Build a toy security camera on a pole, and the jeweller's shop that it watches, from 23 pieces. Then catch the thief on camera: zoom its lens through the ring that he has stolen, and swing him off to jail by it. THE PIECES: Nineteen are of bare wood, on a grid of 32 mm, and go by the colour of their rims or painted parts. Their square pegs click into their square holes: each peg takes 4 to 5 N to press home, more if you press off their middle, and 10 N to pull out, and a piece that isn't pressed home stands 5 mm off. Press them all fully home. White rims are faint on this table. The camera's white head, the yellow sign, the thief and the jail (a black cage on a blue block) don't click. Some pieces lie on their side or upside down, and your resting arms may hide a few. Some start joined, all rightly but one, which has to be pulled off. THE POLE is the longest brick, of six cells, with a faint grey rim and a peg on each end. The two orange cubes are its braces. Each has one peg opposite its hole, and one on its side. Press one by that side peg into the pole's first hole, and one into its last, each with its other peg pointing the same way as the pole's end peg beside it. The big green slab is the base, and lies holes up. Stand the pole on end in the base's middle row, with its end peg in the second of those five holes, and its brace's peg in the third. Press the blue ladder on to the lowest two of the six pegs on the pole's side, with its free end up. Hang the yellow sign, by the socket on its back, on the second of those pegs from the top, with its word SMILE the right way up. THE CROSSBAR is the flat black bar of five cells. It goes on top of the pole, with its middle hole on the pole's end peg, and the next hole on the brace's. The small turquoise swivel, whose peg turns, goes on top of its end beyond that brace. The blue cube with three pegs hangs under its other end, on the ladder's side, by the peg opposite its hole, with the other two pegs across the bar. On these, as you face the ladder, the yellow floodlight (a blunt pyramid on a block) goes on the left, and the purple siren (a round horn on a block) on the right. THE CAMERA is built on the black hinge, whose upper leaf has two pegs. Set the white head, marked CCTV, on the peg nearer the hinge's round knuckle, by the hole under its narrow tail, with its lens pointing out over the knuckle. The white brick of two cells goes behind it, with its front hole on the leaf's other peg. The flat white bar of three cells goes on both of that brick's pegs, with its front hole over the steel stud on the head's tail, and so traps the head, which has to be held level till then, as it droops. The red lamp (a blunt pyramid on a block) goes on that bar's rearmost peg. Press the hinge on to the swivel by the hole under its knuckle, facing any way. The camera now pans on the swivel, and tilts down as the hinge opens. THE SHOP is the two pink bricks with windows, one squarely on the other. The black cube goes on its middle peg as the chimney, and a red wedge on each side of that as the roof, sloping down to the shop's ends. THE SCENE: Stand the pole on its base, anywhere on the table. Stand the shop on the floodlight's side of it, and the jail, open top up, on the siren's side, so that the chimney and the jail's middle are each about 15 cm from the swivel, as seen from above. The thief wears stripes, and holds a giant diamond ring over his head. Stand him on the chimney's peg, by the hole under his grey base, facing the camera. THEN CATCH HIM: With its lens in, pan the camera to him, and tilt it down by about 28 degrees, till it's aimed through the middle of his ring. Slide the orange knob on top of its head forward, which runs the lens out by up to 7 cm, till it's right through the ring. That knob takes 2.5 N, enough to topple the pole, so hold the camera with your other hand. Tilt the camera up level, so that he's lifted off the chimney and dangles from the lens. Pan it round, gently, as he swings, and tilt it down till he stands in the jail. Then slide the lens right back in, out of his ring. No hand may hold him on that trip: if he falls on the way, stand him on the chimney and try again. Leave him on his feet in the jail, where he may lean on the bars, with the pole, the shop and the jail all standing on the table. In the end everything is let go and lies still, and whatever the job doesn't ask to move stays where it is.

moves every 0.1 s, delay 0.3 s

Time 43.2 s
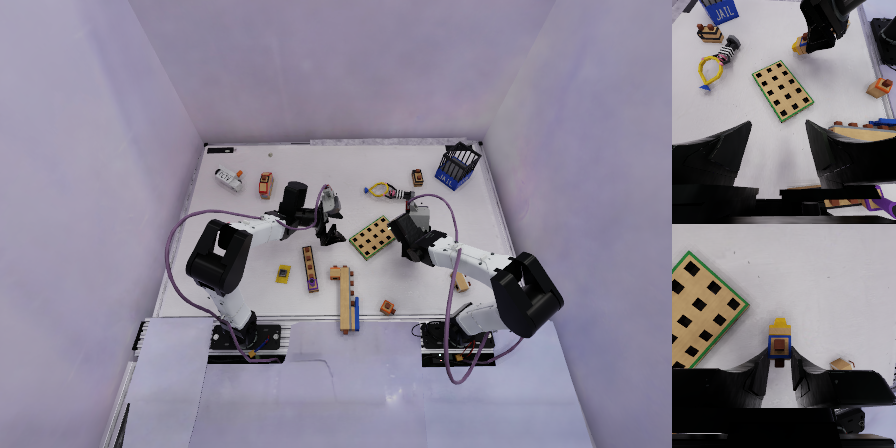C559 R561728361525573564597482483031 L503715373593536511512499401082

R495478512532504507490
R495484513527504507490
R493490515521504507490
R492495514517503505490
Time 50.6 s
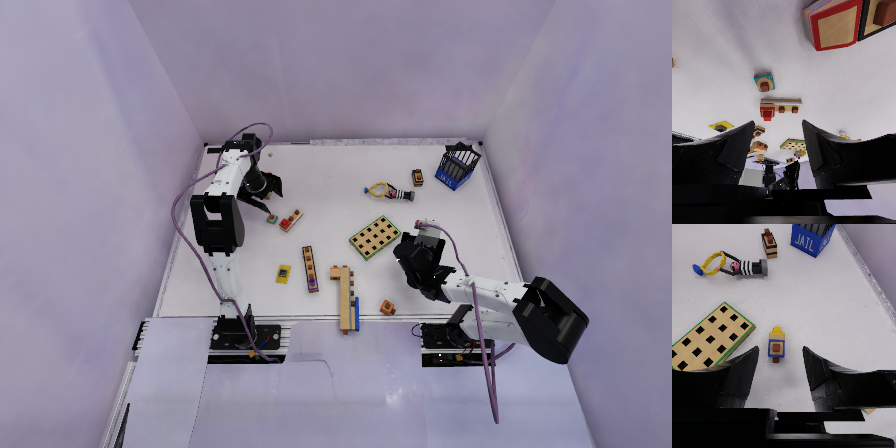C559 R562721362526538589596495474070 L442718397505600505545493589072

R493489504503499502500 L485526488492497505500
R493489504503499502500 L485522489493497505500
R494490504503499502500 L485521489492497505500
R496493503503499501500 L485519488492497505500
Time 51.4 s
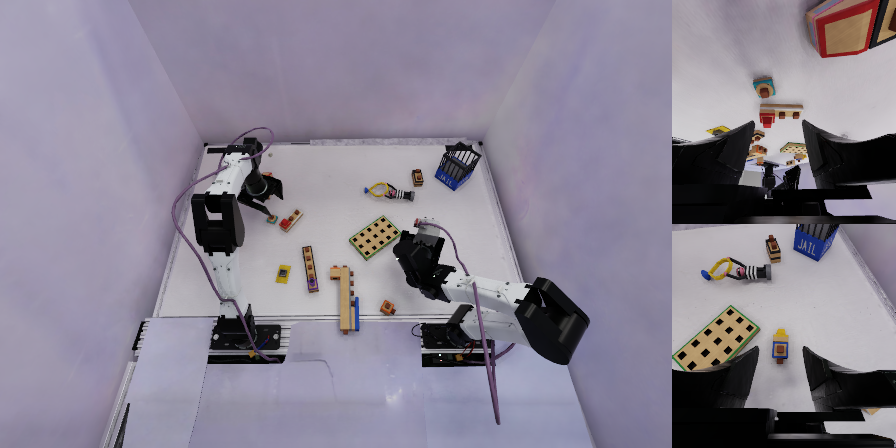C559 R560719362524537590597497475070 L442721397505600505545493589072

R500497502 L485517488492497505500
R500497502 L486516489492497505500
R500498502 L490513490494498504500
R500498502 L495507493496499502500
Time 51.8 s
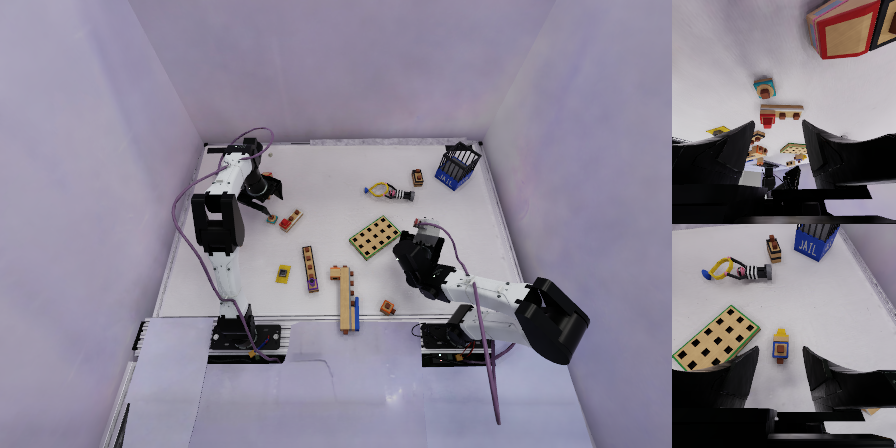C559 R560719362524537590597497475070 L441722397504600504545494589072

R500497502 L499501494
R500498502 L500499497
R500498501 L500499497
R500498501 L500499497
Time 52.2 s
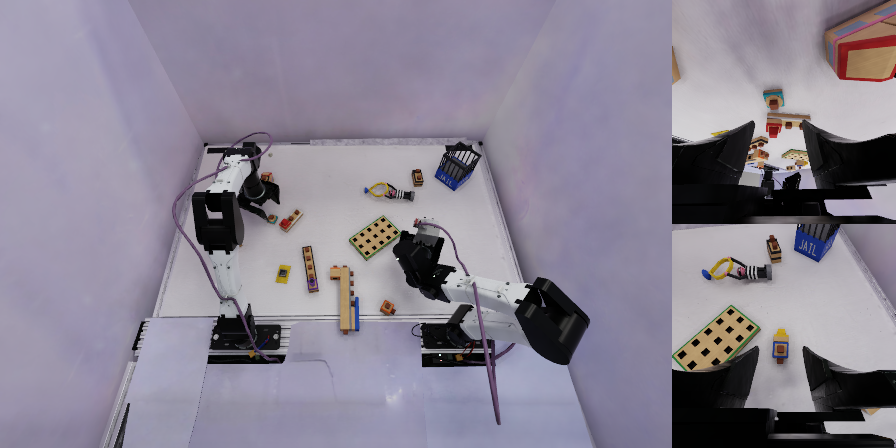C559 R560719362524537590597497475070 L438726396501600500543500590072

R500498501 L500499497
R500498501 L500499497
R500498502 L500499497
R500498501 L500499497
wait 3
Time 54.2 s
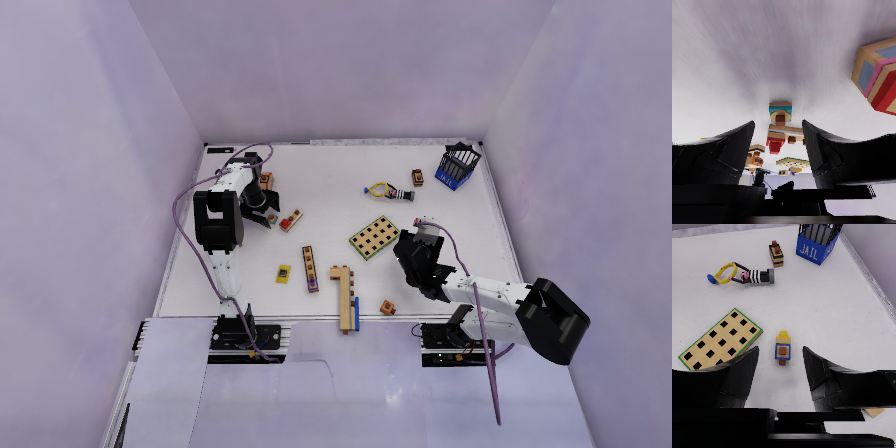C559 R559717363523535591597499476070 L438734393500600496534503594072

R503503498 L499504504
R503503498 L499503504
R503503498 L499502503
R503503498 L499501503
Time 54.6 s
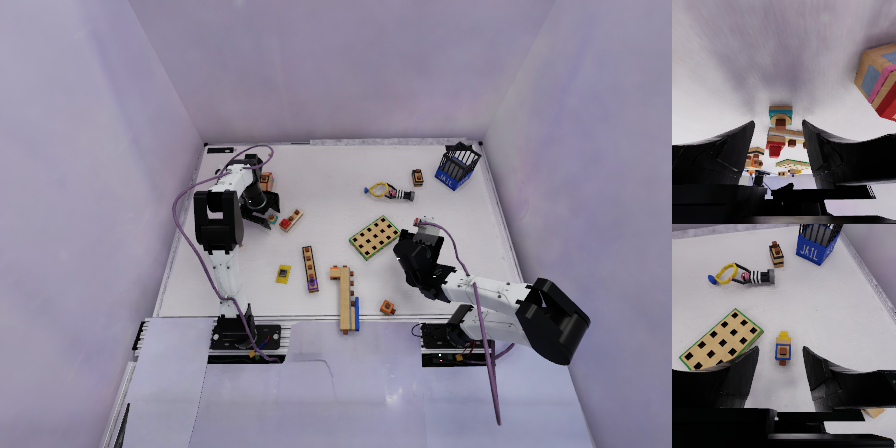C559 R559717363523535591597499476070 L438736393500600497533503594072

R503503498 L499501503
R503503499 L499501503
R502502499 L499501503
L499501503
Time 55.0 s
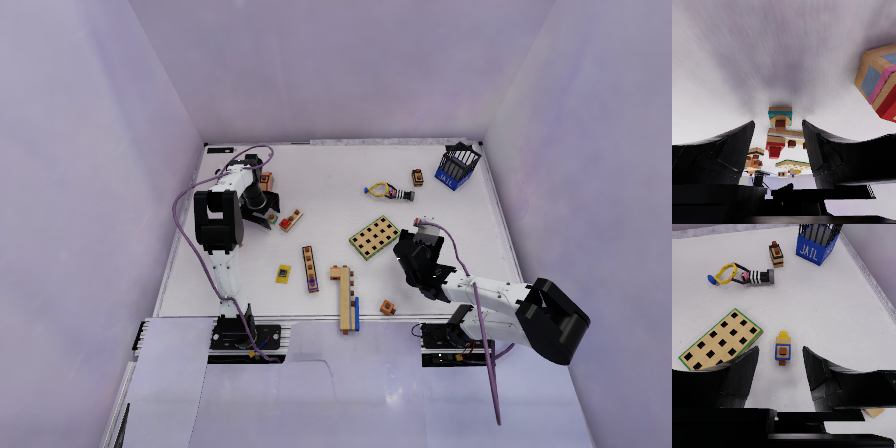C559 R560717363523535591597499476070 L438736393500600497533503594072

L499501502
hold
hold
hold
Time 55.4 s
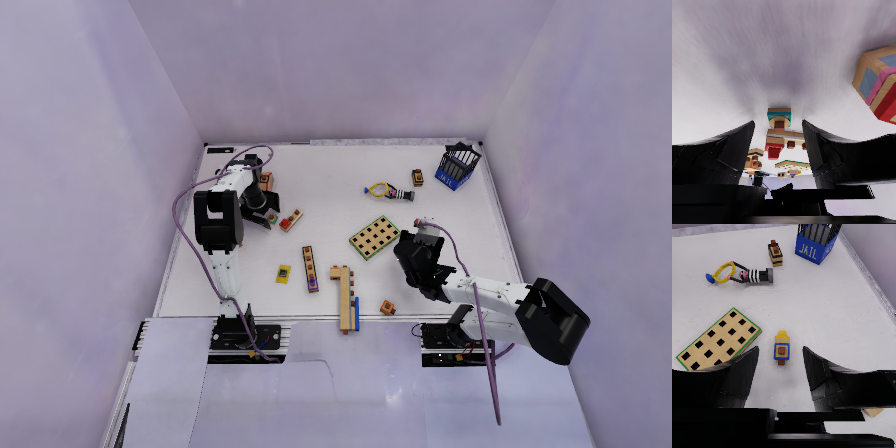C559 R560718363523535591597498476070 L438736394500600498533502594072

hold
L500500500500500500460
L500500500500500500460
L500500500500500500460
L500500500500500500466
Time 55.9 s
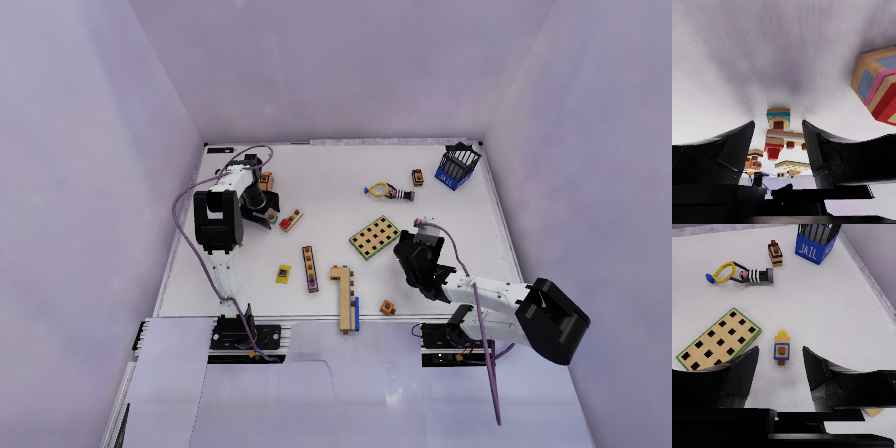C559 R560718363523535591597498476070 L438736394500600498533501594072

L500500500500500500469
L500500500500500500470
L500500500500500500470
hold
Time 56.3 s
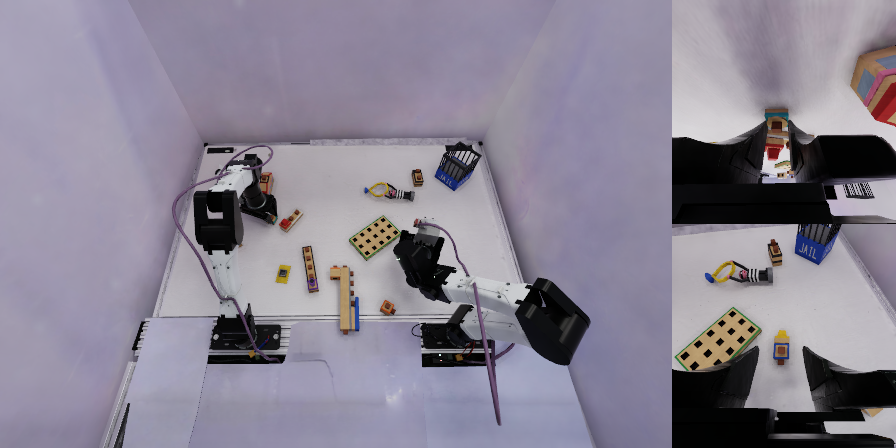C559 R560718363524535590597498476070 L438736394500600498533501594031

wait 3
R493501501497496500500 L500487501
R485502501494491499500 L500474502
R477503500492487498500 L503460501501502500490
R469502501490482498500 L505448500501503500490
R466500502491481498500 L507446497502504500490
R460501500489477497500 L518452487501512500490
R455502498488474497500 L529458479502520500490
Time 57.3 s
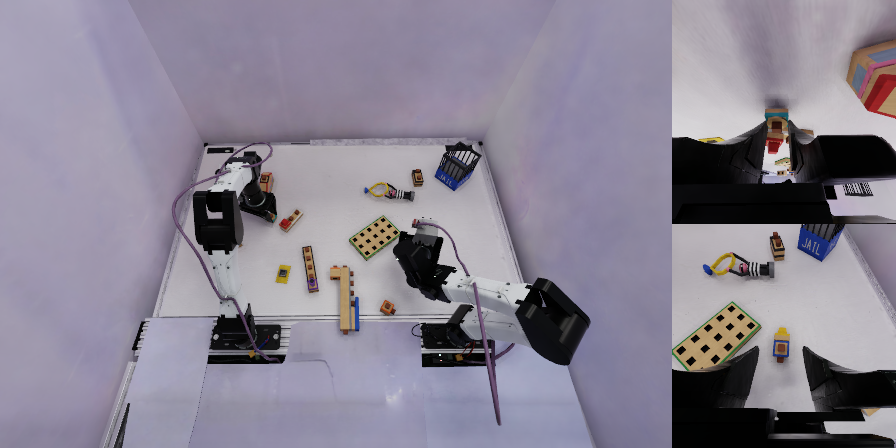C559 R559719362521539590598495480070 L438733394500600498533502594031

R451502496487471497500 L536465473503527500490
R449501494486470497500 L542471471503532500490
R450501490487468497500 L539478466502532500490
R449501488487468497500 L534483467502532500490
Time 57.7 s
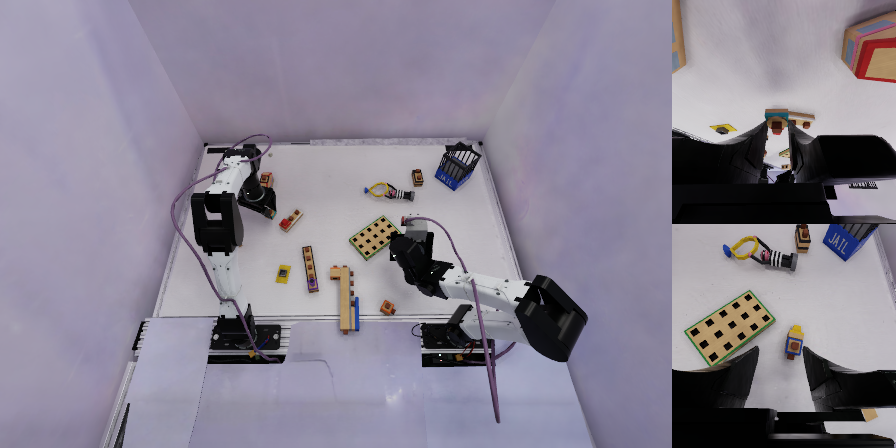C559 R552720362508546588599490496070 L440724392500600497539503592031

R450500485488467497500 L530485466502532500490
R450499484488467497500 L528485469503532499490
R451497483489466498500 L527484471504532499490
R452495481489466499500 L526485471505531499490
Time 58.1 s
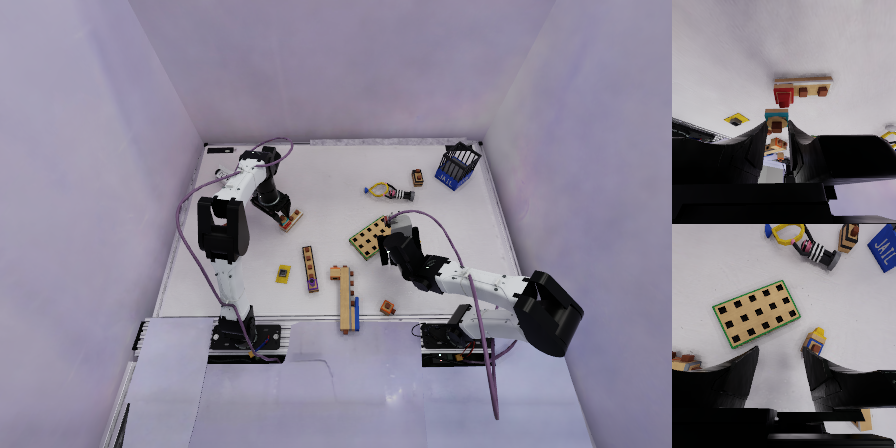C559 R541720360489556582597487522070 L452721382499600496563504577031

R453495479490466500500 L523486472505530498490
R453494478490467501500 L521487474505529498490
R455493477491468502500 L518489478505526498490
R458492477492469502500 L517491480504525498490
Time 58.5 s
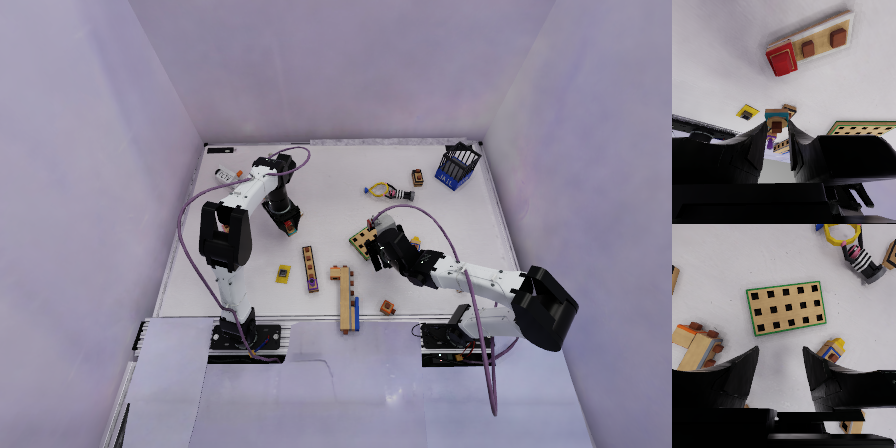C559 R532720357474564572589487544070 L458720373498600495580505560031

R461490477493471503500 L514498482504522498490
R464490478494473503500 L513503484504520498490
R470491483495479503500 L509502490504514498490
R474491485496482504500 L508503497505510498490
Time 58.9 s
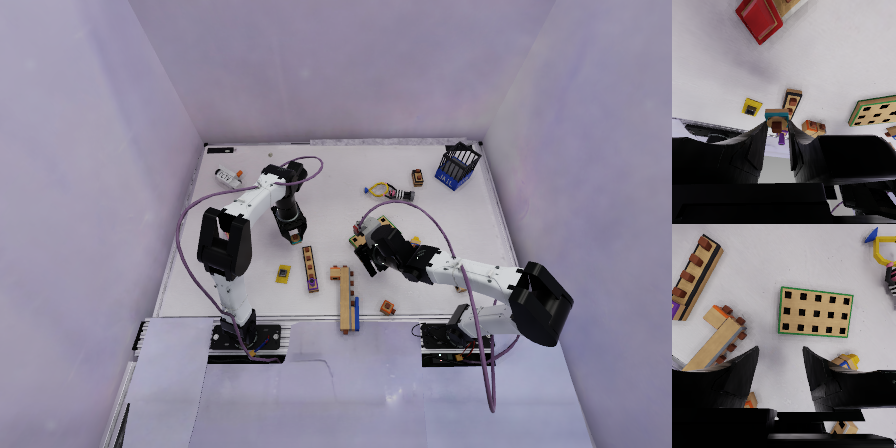C559 R522720351457571556573491568070 L464719364498600495593504537031

R476491487496484504500 L507503502506508497490
R477490488497485504500 L507504502505507498490
R477490490497486504500 L507502501505506498490
R478490491498487505500 L507500502505505498490
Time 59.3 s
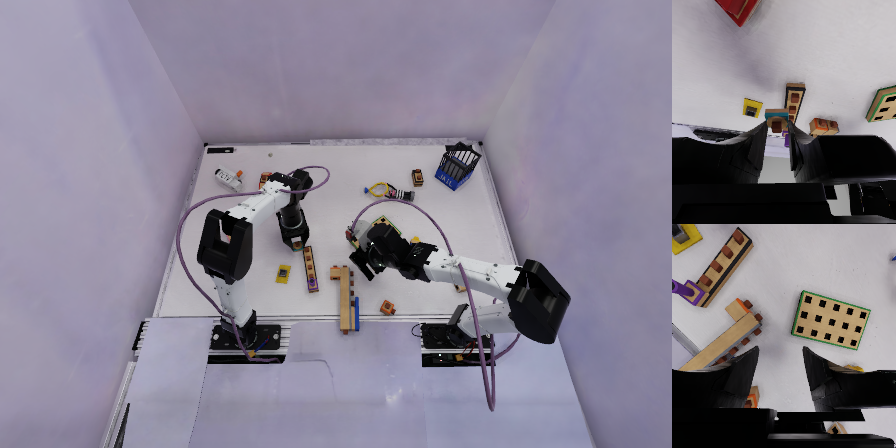C559 R518719347450573546562494578070 L465723360497600495596504527031

R479491490498487505500 L507501501504505498490
R479490490498487505500 L506502501504505498490
R480490491498489505500 L507499502504505498490
R479489491498489505500 L506498501503505498490
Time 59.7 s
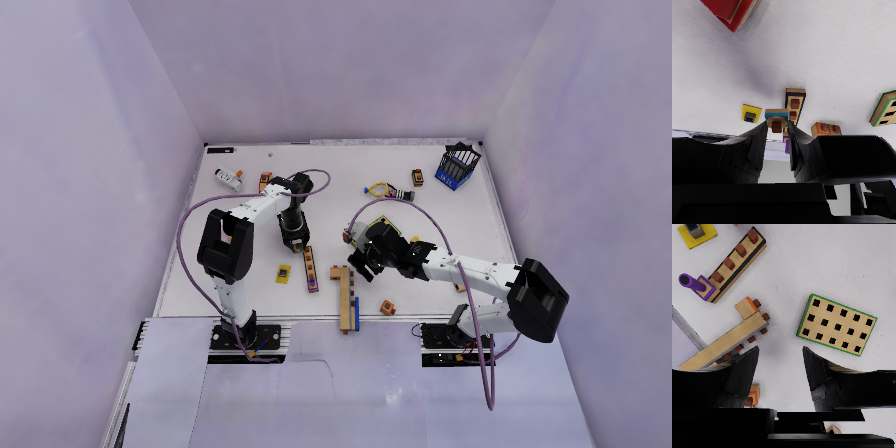C559 R516718346446574541556495583070 L465726360497600496597504526031

R479489491498489505500 L507495501503505498490
R480490492498490505500 L506495501503504498490
R481490493498491504500 L506495500502504499490
R483491494498492504500 L506494500502504499490
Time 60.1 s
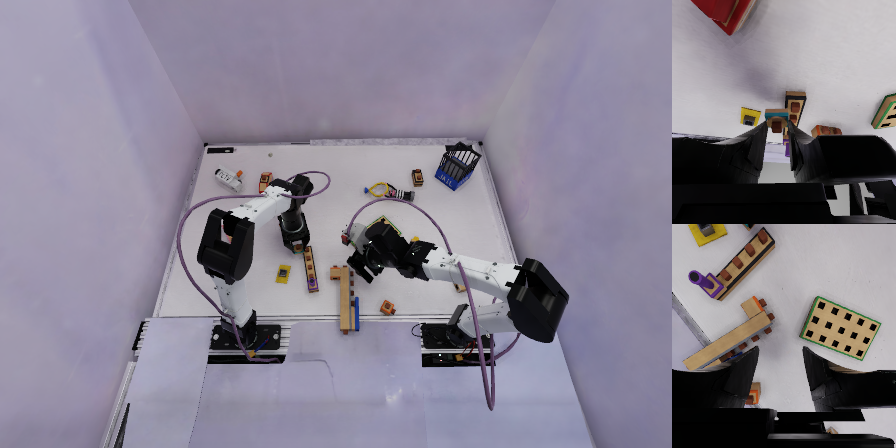C559 R515718344444574538552496585070 L465728360498600497597503526031

R484491495498492504500 L506494499502504499490
R484491495499493505500 L506494499502504499490
R484491495499493505500 L506494499502504499490
R484491496499494505500 L506494499502504499490
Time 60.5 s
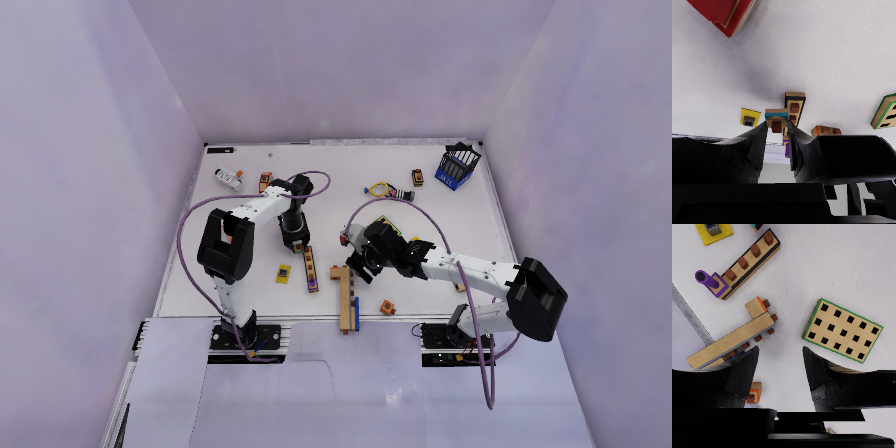C559 R514718344443574536550497586070 L465728361498600497597503525031

R484491496499494505500 L506494499502504499490
R484491496499494505500 L505494500502504498490
R484491496499494505500 L503494501502503499490
R484491496499494505500 L501495502
R486492497499494504500 L501495502
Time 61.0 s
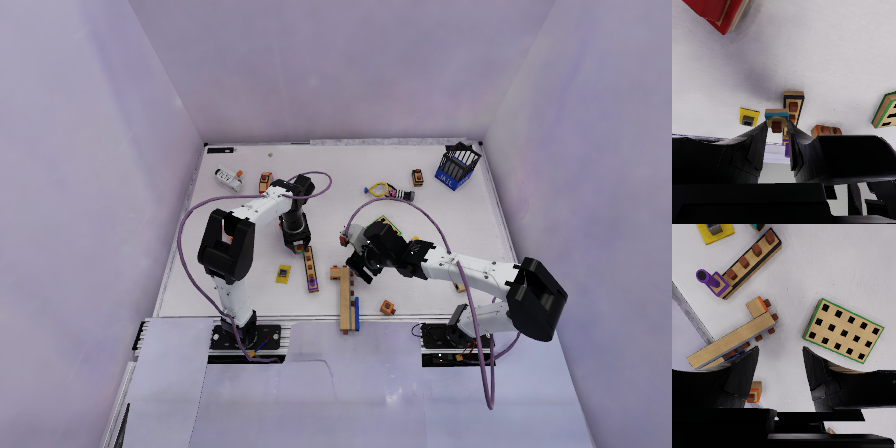C559 R514718343443574535550497587070 L466728360498600497597503524031

R490493498500496504500 L501495502
R494496500500497502500 L501495502
R496498500 L501495502
R497498500 L501495502
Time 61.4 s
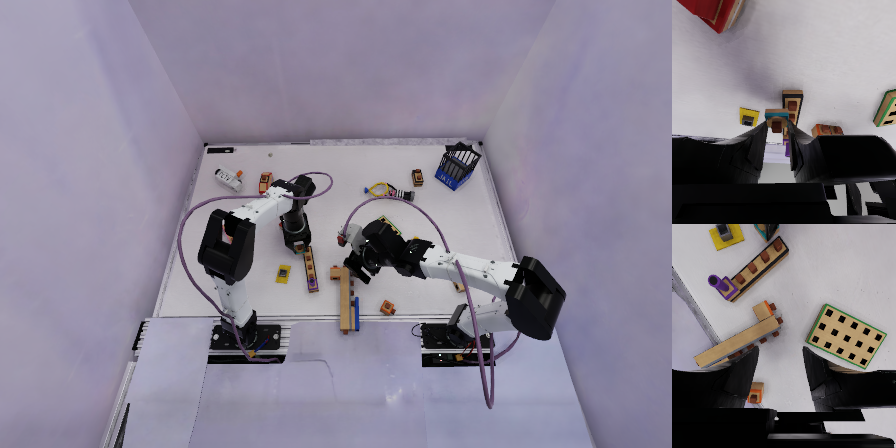C559 R511716342440573532547499588070 L466728360498600498597503522031

R497497501 L501495502
R497498501 L501497501
R497498501 L501498501
R498498501
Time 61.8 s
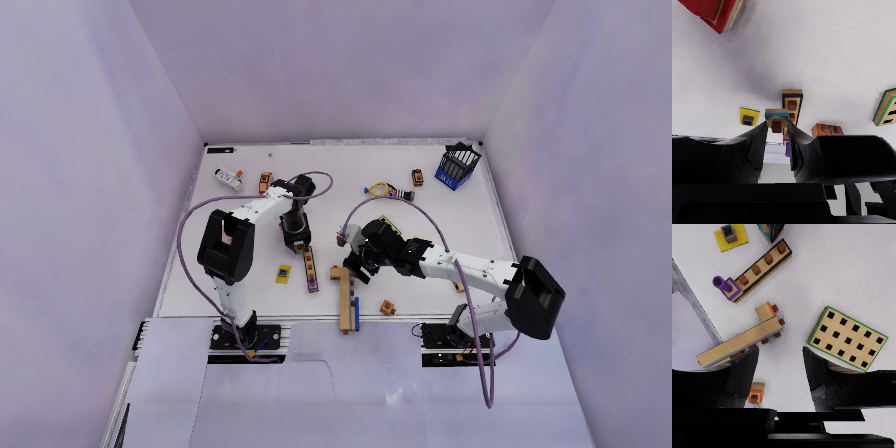C559 R510716342439573531545500589070 L466727360498600498598502522031

R498498501
R497498501
R498498501
R498498501
R498498501
R497498501 L506501503
R498498501 L516504507
R498498501 L521505509
R498498501 L517506509
R498498501 L508509505498497500490
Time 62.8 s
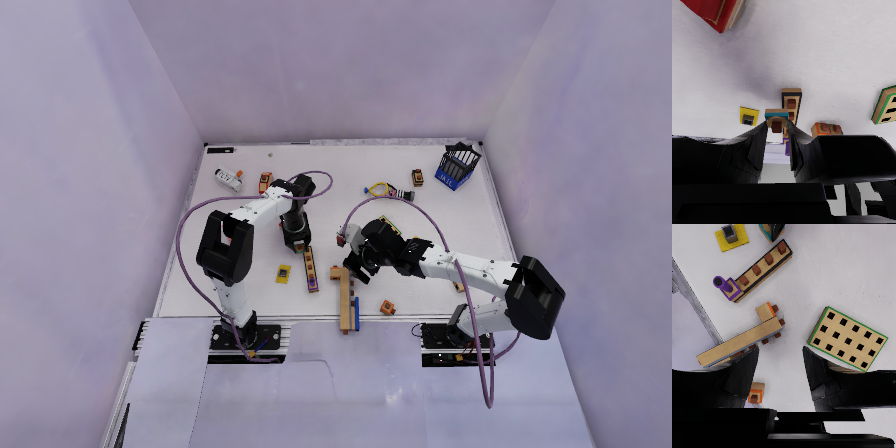C559 R510716342439573531545500589070 L466727360499600499598502522031

R498498501 L501510502497496501490
R498498501 L501508502498496501490
R498498501 L501508502498497501490
R498498501 L500508503498497501490
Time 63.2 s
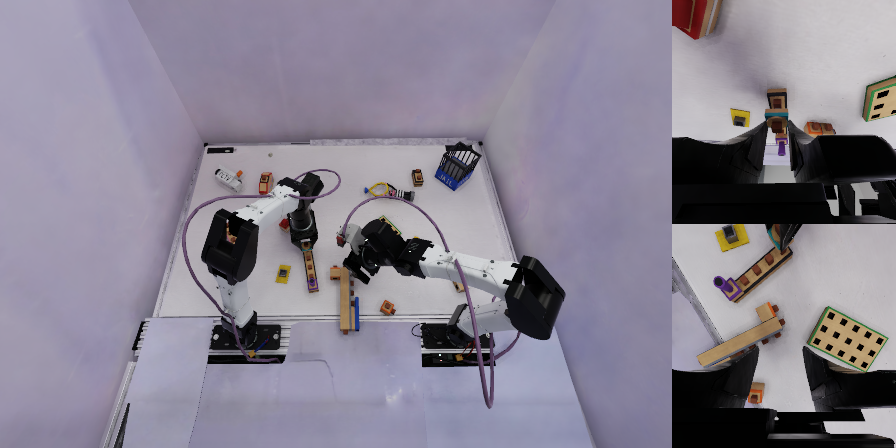C559 R510716342439573531545500589070 L472726362500600501598500518031

R499499501 L499508503498497501490
L500508503498497501490
L500508503498497501490
L500508503498497501490
L499508503498497501490
L500508503498497501490
L500507502498497500490
L501505502
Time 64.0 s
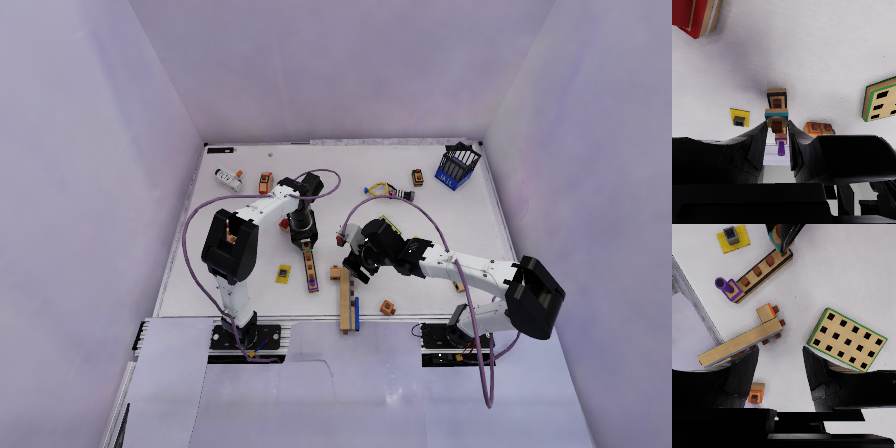C559 R510716342439573531545500589070 L472726362500600501598500519030

L501505503
L501505503
L501505503
L501505503
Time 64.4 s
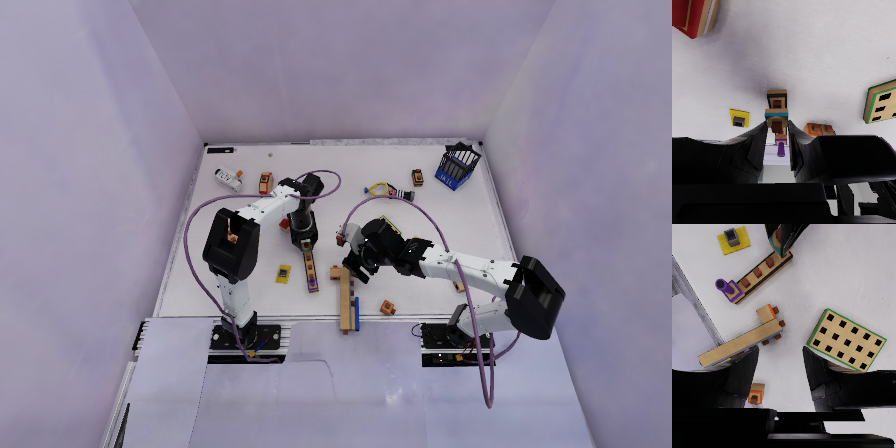C559 R510716342438572531545500589070 L472727362499600500598501519030

L501505503
L501504503
L501502502
L500500502
L500499502
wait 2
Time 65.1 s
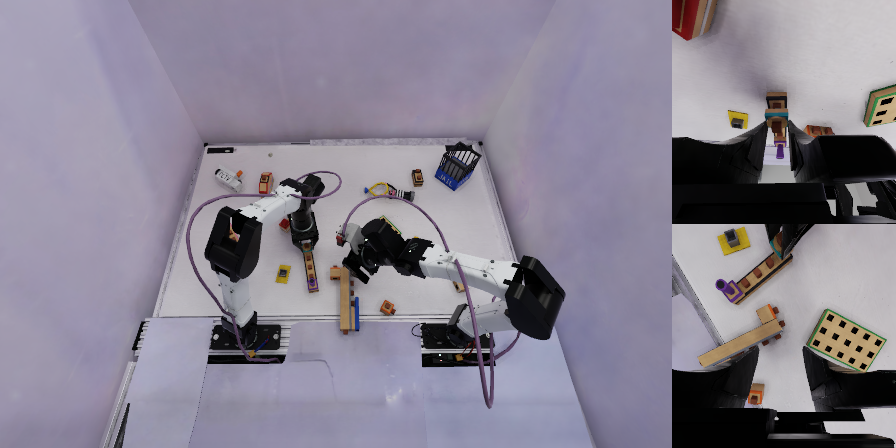C559 R510716342438572531545500589070 L472728362498600499598502520030

hold
L499500502
L499502502
L499502502
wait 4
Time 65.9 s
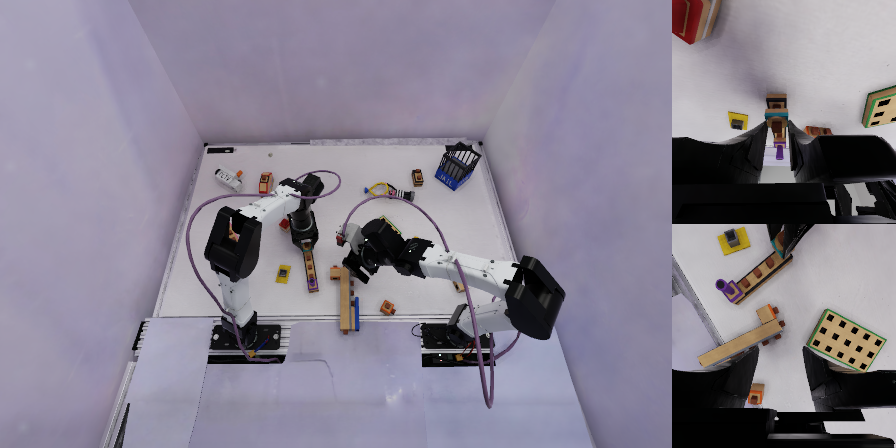C559 R510716342438572531545500589070 L472728362499600500598501521030

hold
hold
hold
hold
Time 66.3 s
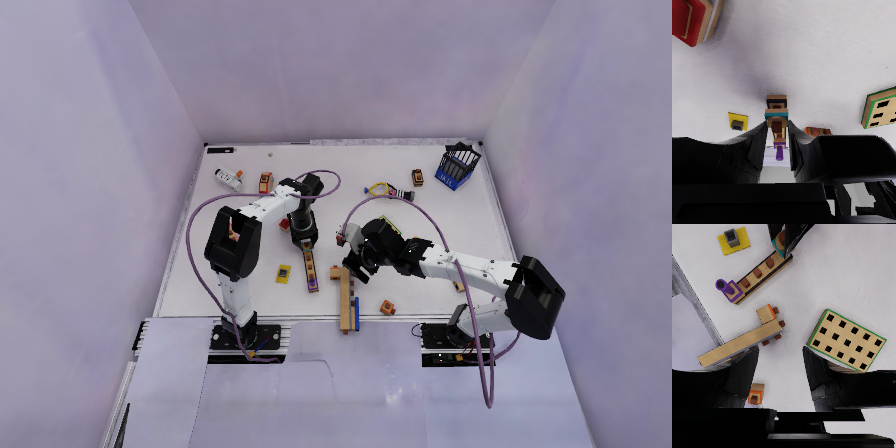C559 R510716342438572531545500590070 L472729363499600500598501521030

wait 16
L500501498
L500501497
L500500498
hold
L502498501
L502498501
L502498501
L502498501
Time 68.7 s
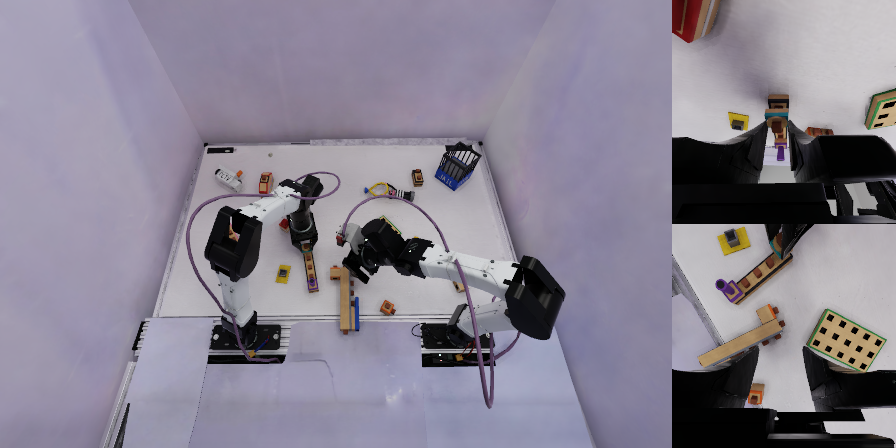C559 R510716342438572531545500590070 L471729362499600499598502521030

L502498501
L502498501
L501498500
L501498500
L501498500
L501498500
L501498500
L501498500
L501498500
L501498500
L501498500
L501498500
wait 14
L500503500499500501490
L500506499498500501490
L500506499
L500509499497500501490
L499512498496500502490
L499513498496500502490
L499515497495500503490
L499518496494500503490
L499517496494500503490
L499515497495500503490
L499515497495500503490
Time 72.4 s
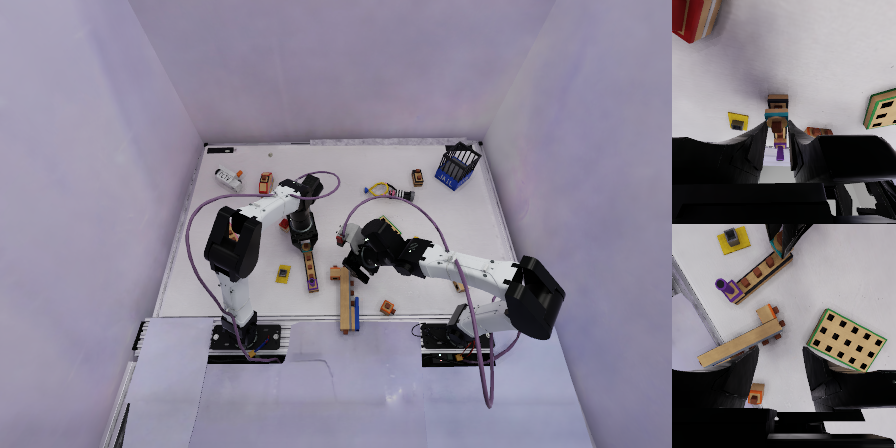C559 R510716342438573531545500590070 L471729362499600499598501522030

L499515497495500503490
L499515497495500502490
L499515497495500502490
L499514496495500502490
L499509498497500502490
L499508498497500502490
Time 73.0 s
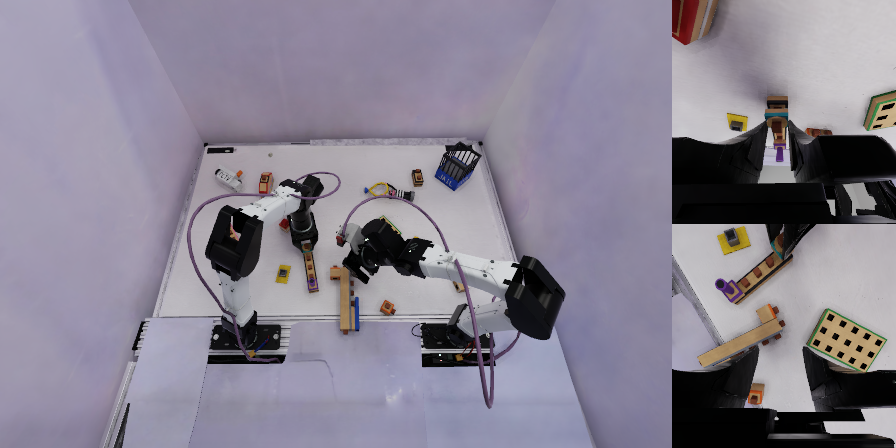C559 R510716342438573531545500590070 L471731362498600498598502522031

L499507499500501501490
L499505499502502500490
L497509498501502501490
L496513497500502502490
L496513497500502503490
L495515497499502503490
L494518496499502504490
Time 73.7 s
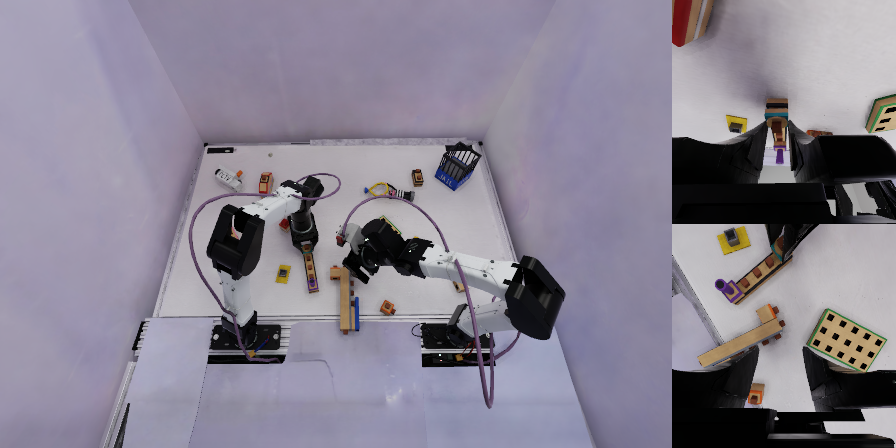C559 R510716342438573531545500590070 L471731362498600498598502522031

L494519496499502504490
L493522496499502505490
L492523496498501505490
L492524495498501506490
L492523495498501506490
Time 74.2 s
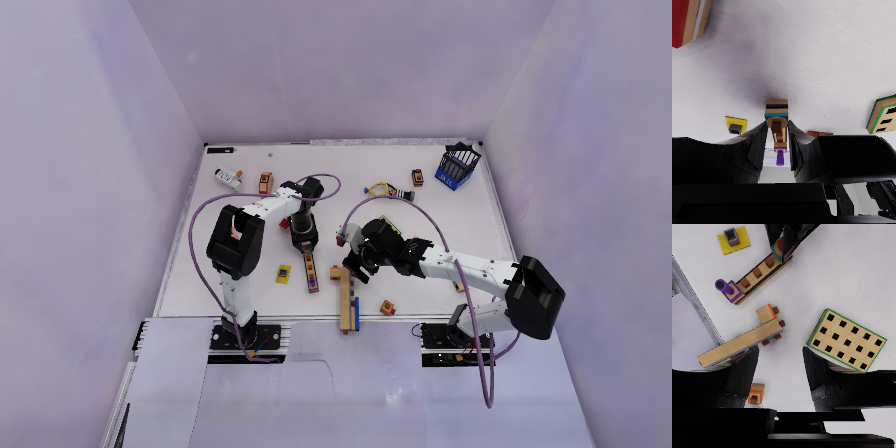C559 R510716342438573531545500590070 L471732362499600498598502521031

L492522495498501506490
L492522495498501506490
L492522495498501506490
L492522495498501506490
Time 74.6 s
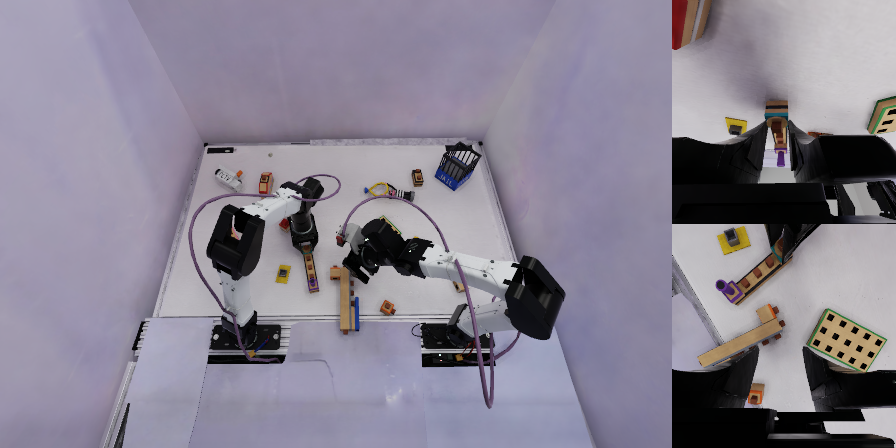C559 R510716342438573531545500590070 L471732362498600498598502521031

L492522495498501506490
L492522495498501506490
L492522495498501506490
L492522495498501506490
L492522495498501505490
R497499500502497498486 L496511498499501503490
R496498501505493495486 L500500500500500500490
R493496501508488491489 L500500500500500500540
R490493502510484487500 L500501500500500500540
R487488503512481486500 L499496498499500501538
R487487504514480485500 L498490497
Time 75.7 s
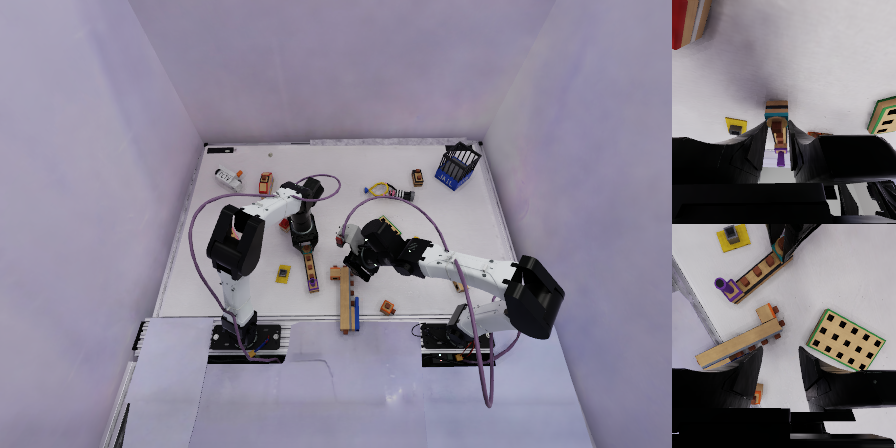C559 R510716342439573531543499590057 L471732362498600498598502521031

R490490503514479484500 L497484495498500501500
R492491502514479483500 L497478495497500501500
R493491502513479483500 L499472498
R493490502513479483500 L499468499
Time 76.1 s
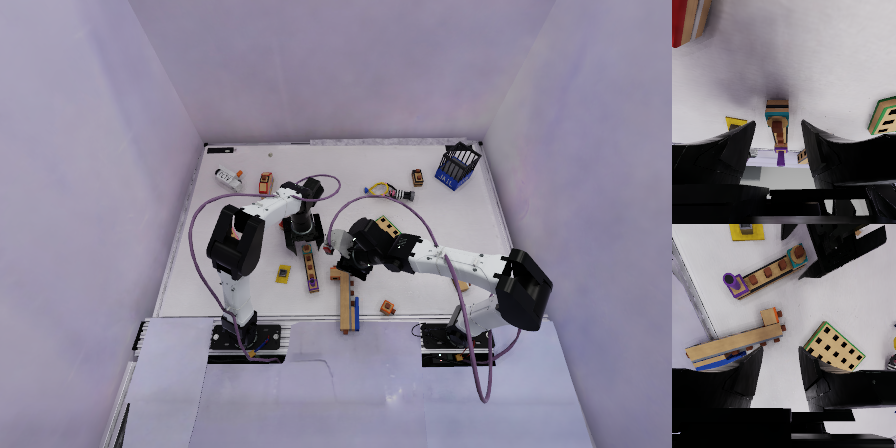C559 R505715342442578526524486596056 L471732361498600497598503521070

R493490501513478483500 L498466501502501499500
R493491500513477483500 L496464501504501498500
R493491499512477483500 L488460507510503496500
R493490499512477483500 L480457513515504493500
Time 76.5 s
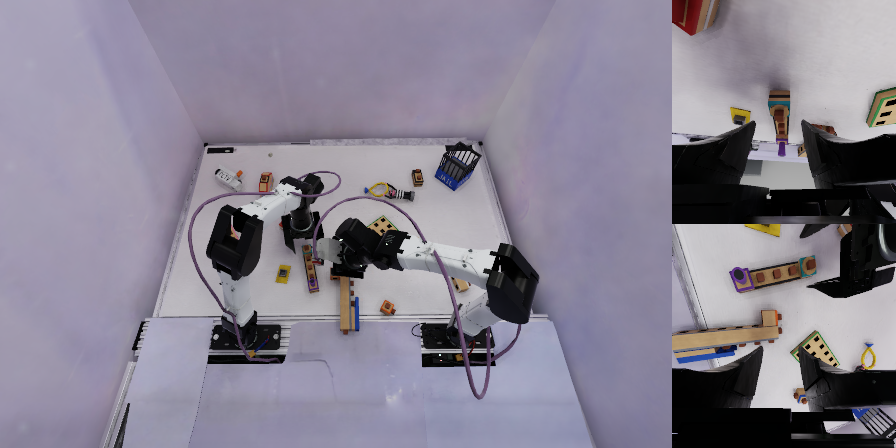C559 R502713342449582524501473596056 L471727361497600495598504521070

R496492500509484487500 L481467513513504494500
R497492500508485488500 L472472509514505496500
R499493499508486489500 L466480502513507498500
R496492499508485489500 L461483498513508499500
